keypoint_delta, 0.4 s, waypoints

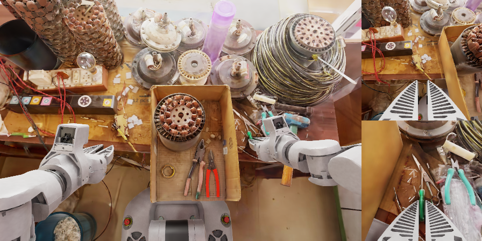R 277 771 164, -9 94 32, 96 0 27, 12. L -204 601 103, 5 91 40, 100 -1 -10, 20. Camera 792, 1 95 30, 100 -1 0

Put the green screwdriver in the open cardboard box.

R500479499512500503489500496 L372529528507500500493499502
